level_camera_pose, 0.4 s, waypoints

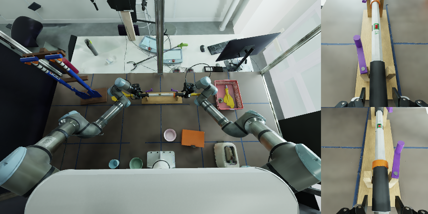R 218 1178 530, -52 85 -1, -2 0 100, 57. L -198 1177 521, 48 88 1, 2 -1 -100, 57. Camera 1276, -1 95 32, 100 1 0
R554795383448585499498500600057 L450794380548588501502499400057

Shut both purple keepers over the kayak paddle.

R559778384451587509535510593052 L447778382545589509539490409051
